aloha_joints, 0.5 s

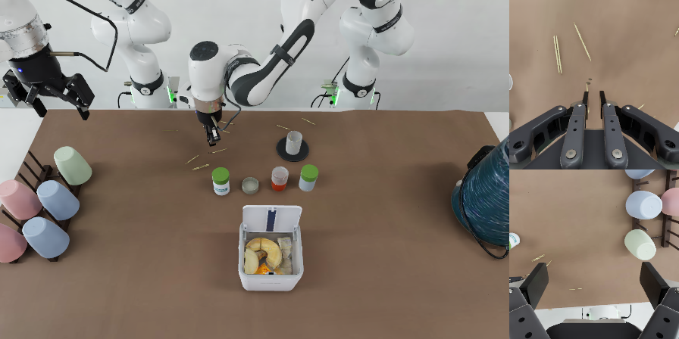R joints 3 -4 -4 -94 0 91 6, 541 -407 372, 1 0 -100, -9 -100 0, 88. L joints -40 25 -24 -106 10 130 4, 327 -141 51, -3 -3 -100, -94 -34 4, 18. Camera 1058 -30 889, -59 3 -81, 1 100 2
[-0.699, 0.434, -0.417, -1.852, 0.174, 2.266, 0.077, 0.20, 0.051, -0.064, -0.066, -1.638, -0.004, 1.597, 0.097, 1.00]

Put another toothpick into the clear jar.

[-0.733, 0.492, -0.383, -1.816, 0.236, 2.279, 0.024, 0.20, 0.051, -0.064, -0.066, -1.638, -0.004, 1.597, 0.097, 1.00]
